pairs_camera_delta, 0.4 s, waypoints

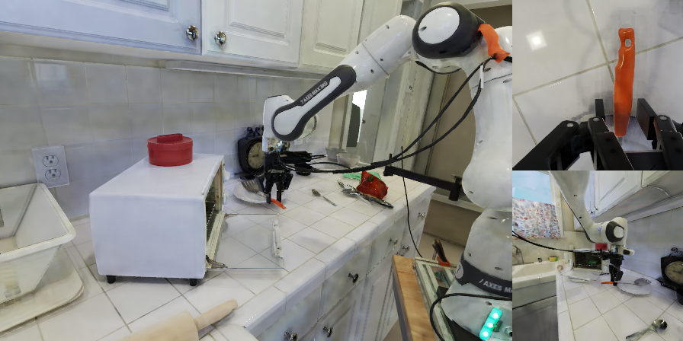R 61 100 970, -1 97 23, -89 9 -44, 36. Camera 418, 4 -95 -29

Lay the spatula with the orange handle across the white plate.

position x=+4 y=-24 z=-10 rotation rx=-0.3 ry=+0.0 rz=-0.1 grip=+13
